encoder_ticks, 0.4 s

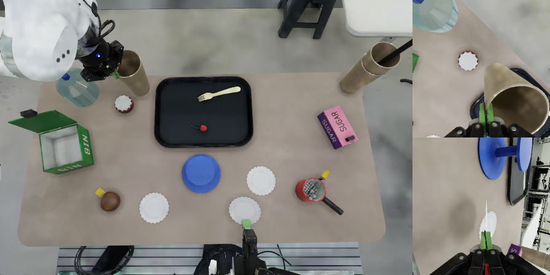R joints 63 -27 10 -170 -78 131 45, 252 -128 81, 82 1 -57, 57 1 82, 2. L joints -17 20 5 -81 -4 105 -56, 666 243 233, 6 -5 -100, 71 -70 8, 4. Camera 314 -17 875, 25 1 -97, -1 -100 -1
2768,1739,2156,113,1161,3534,2557,2,1858,2273,2100,1125,2002,3244,1410,4

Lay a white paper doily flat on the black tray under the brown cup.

2642,1848,2042,237,965,3657,2524,0,1867,2264,2104,1117,1997,3241,1428,0
